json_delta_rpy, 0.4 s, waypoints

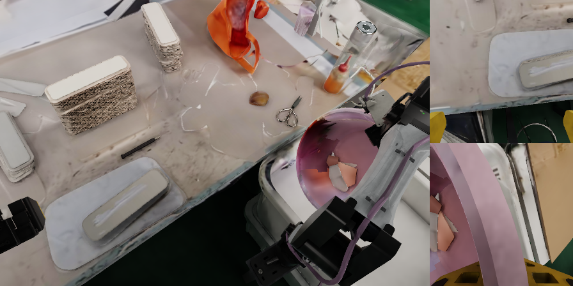R 108 -541 255, 18 -57 -80, -18 -82 55, 18. L 274 278 312, 47 0 -88, 3 -100 1, 94. Camera 9 22 811, 42 -27 -86, -48 -88 4

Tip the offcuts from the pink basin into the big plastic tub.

{"right": {"position": {"x": -6.0, "y": -23.3, "z": 21.4}, "rotation": {"roll": -24.6, "pitch": 5.5, "yaw": -1.2}, "grip": 0.00}, "left": {"position": {"x": -0.1, "y": -0.1, "z": 0.1}}}
